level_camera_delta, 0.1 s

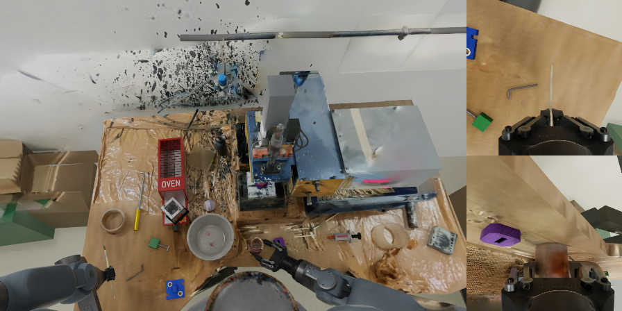R 88 1158 244, -72 47 51, -57 0 -82, 52. L -400 1091 133, -8 98 17, -93 -1 -37, 5. Camera 1187, 0 88 47, 100 -1 0

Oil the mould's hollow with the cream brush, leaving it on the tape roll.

R500500500500500500458 L529492506500492490495
